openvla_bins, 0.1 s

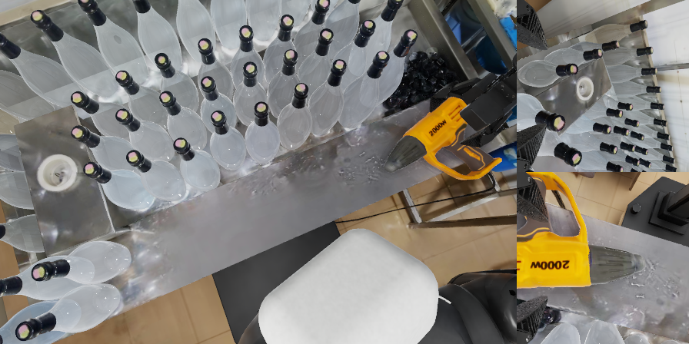R 441 -104 791, -13 30 94, -63 -76 16, 92. L -498 212 488, 12 -68 72, 99 14 -3, 92. Camera 845, 0 -20 -98

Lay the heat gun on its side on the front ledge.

128 129 131 128 128 128 255 128 128 128 128 128 128 255
